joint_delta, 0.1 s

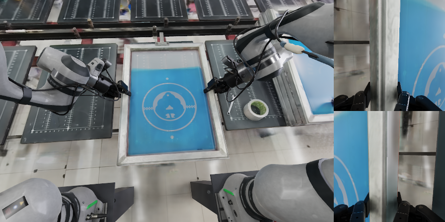R joints -27 23 19 -135 48 139 -52, 468 -269 31, -1 60 -80, 0 -80 -60, 43. L joints 36 29 -43 -138 -46 155 39, 470 151 33, 0 -61 -79, 1 -79 61, 43. Camera 82 3 703, 40 -7 -92, -8 -100 4

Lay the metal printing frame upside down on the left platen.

R454504502522525403457459 L575509468509460422571460
